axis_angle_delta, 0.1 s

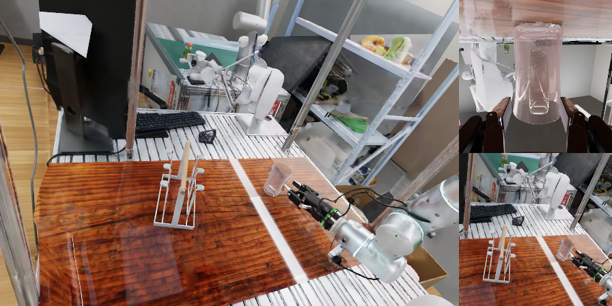R 597 -260 94, 96 27 -9, -27 96 0, 57. Camera 48 438 734, 68 -46 -57, -36 -89 28

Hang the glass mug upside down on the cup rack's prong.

position: 0.6 0.3 -0.1; rotation: 0.34 0.47 0.81 0.2; gripper: 5.3
